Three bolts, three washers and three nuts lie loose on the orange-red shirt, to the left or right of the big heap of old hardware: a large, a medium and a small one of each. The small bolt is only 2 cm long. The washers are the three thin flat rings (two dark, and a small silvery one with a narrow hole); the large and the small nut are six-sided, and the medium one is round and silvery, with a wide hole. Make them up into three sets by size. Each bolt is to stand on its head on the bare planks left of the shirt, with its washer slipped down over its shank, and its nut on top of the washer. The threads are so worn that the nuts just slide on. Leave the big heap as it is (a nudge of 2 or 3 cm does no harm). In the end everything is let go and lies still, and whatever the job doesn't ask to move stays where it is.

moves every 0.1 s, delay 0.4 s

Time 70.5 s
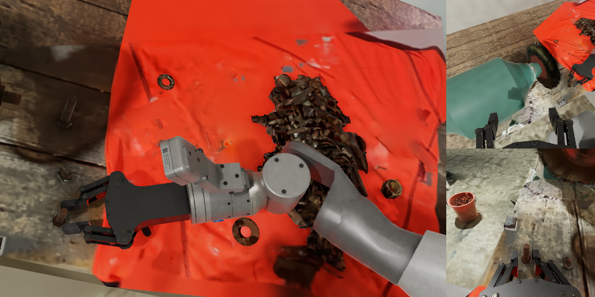C556 R522676312407532482481500598020e641622279 L458608301539558571588499452072e443609188

R525492563500514483500
R524492562501514483500
R524492563501515483500
R525494563501516482500
R524494561502516482500
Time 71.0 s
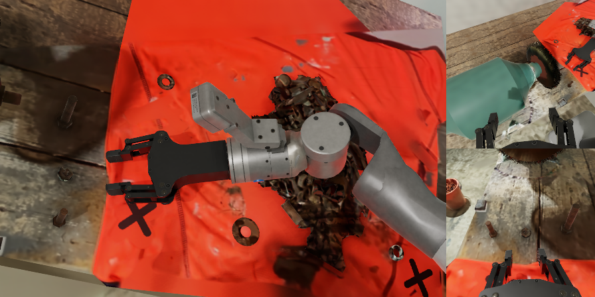C556 R534674330413549494496506600037e644614281 L458608301539558571588499452072e443609188

R523493559502516483500
R513503541502511489500
R504514525502506494500
R501515509500503497500
R501507502
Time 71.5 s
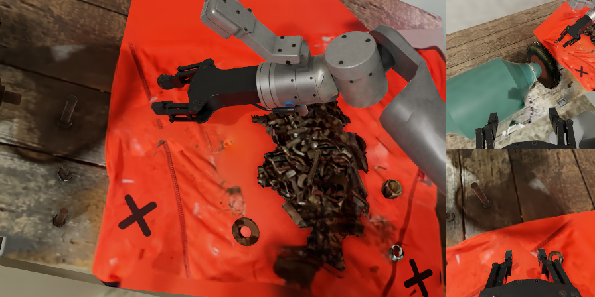C556 R548672360434574514525504597037e637603286 L458608301539558571588499452072e443609188

hold
hold
hold
R500507502
R500513503501500499500
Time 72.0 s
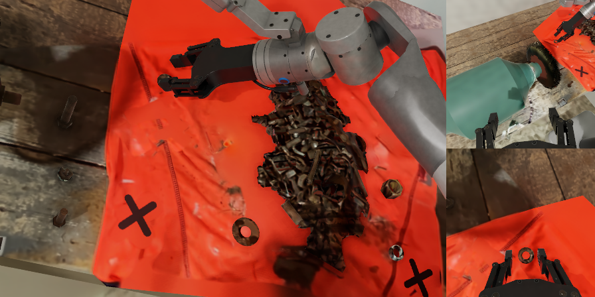C556 R551675369442579520533500594037e630602289 L458608301539558571588499452072e443609188

R500515501
R499513499
R500508500500500500495
R499504500500500500495
R500503499500500499494
R501503499500500499494
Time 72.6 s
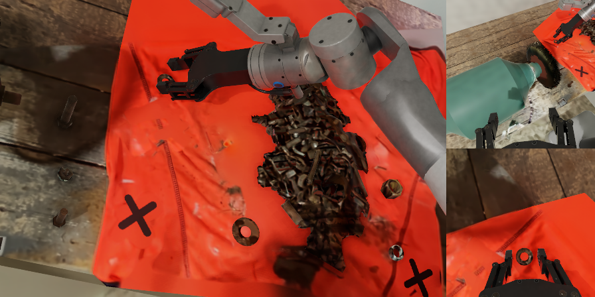C556 R551679369442579521533499594037e629604289 L458608301539558571588499452072e443609188

R501503500500500499494
R501502500500500499494
R501502500500500500494
R501502500500500500494
R502502500500500500495
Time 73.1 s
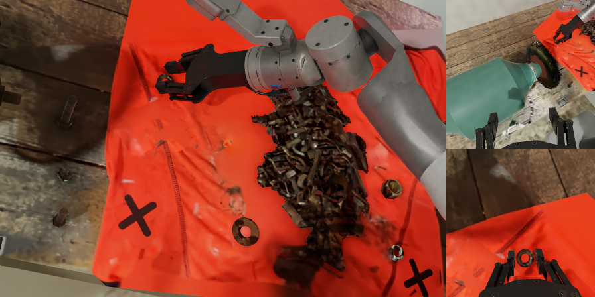C556 R550680369442579521533499594029e628605289 L458608301539558571588499452072e443609188

R502502500500500499495
R502502500500500499507
R502502500
R500490497499499499500
R499479494499498499500
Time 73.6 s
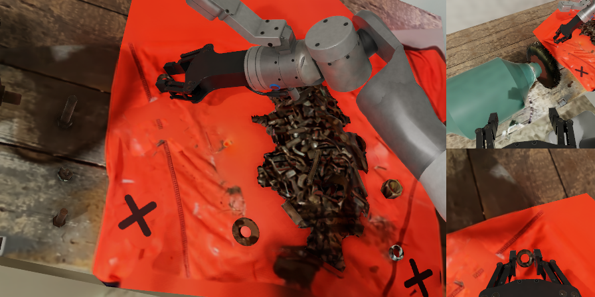C556 R550680369442578521533499594025e628605289 L458608301539558571588499452072e443609188

R489476474500490500500
R480479455500482501500
R474484439499477501500
R474486436499476500500
R474487434500476500500
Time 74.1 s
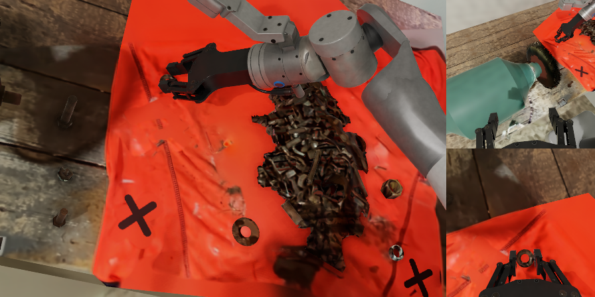C556 R550678368443580519532500595025e629603289 L458608301539558571588499452072e443609188

R474487434501476501500
R475487435501476501500
R476487436501477501500
R478497454501484501500
R481507470501491501500
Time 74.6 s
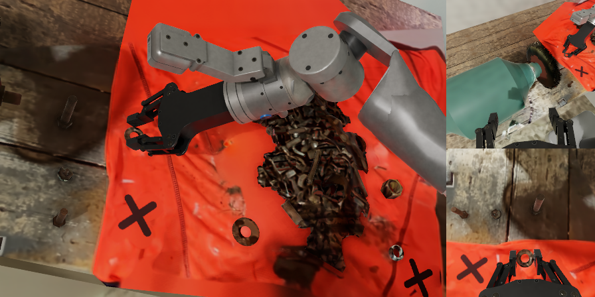C556 R538671340440580496496502600025e634597288 L458608301539558571588499452072e443609188

R490508486500497500500
R495502493
R498499499
R499498499
R499498499
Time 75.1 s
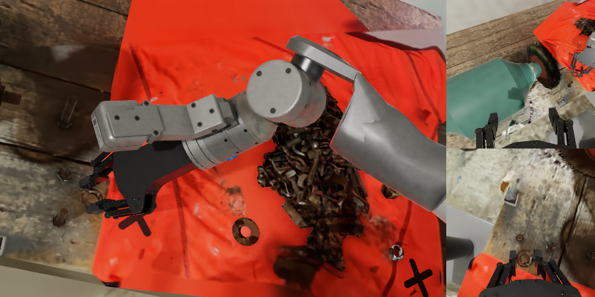C556 R526669315442579479466500594025e631595289 L458608301539558571588499452072e443609188

R499498499
R499498499
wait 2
R493500497e497503501
R483500492e490508501
R480501490e488509502
R488501494e493506501
R497501500
R500501502
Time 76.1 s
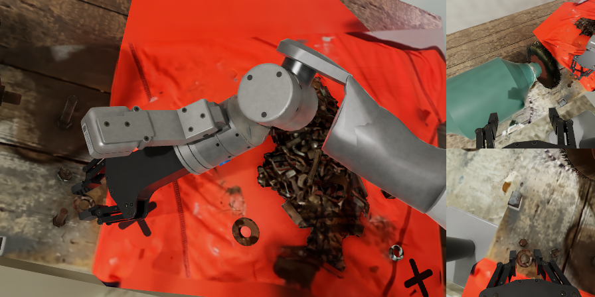C556 R523669313443579478465500594025e629596290 L458608301539558571588499452072e443609188

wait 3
R500502501
R500503501
R500503501
R500503500
R500503500
R500503499
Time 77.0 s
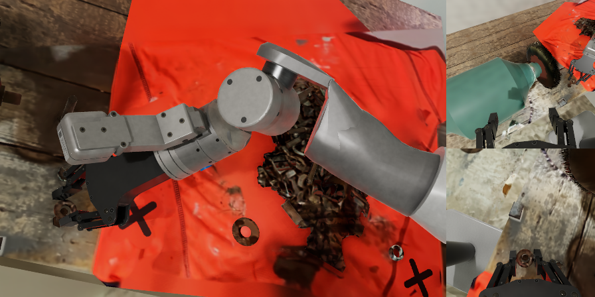C556 R519670312443579478465500594025e627598290 L458608301539558571588499452072e443609188

R500505500
R501507500
R501508500
R501509499
R500507499
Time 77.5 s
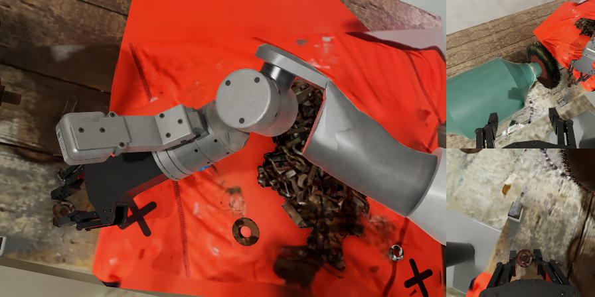C556 R519671312442579478465500594025e626599290 L458608301539558571588499452072e443609188

R500507499
R500508500
R501508500
R501508500
R501508500
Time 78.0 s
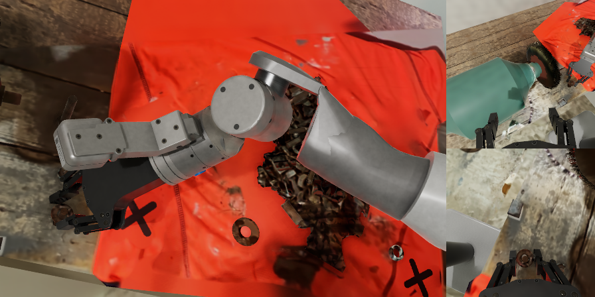C556 R519674312442579478465500594025e626600290 L458608301539558571588499452072e443609188

R501507499
R501506499
R500507500e500508499
R500505500e500508499
R500501498
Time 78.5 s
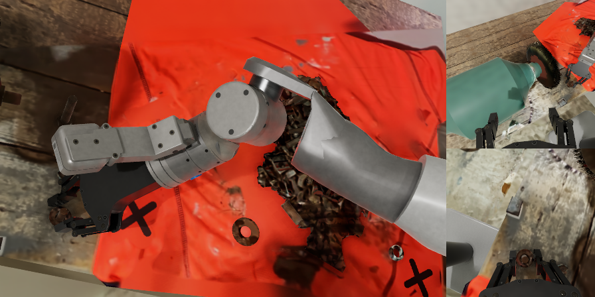C556 R519677312442579478465500594025e625602290 L458608301539558571588499452072e443609188

R500500499500500500514
R501500499500500500512
R501500500500500500509
hold
hold
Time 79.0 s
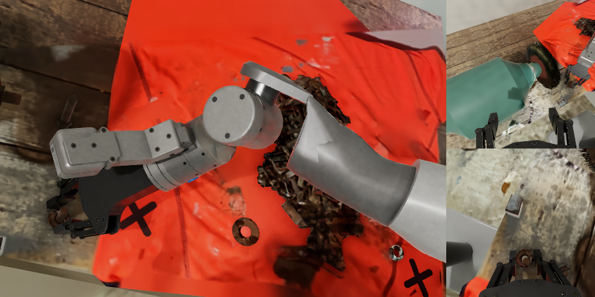C556 R519679312443579479465500594027e625604290 L458608301539558571588499452072e443609188

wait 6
R505492501
R510484504
R522481507503494496514
R531485507506489492514
R546493509510483488509
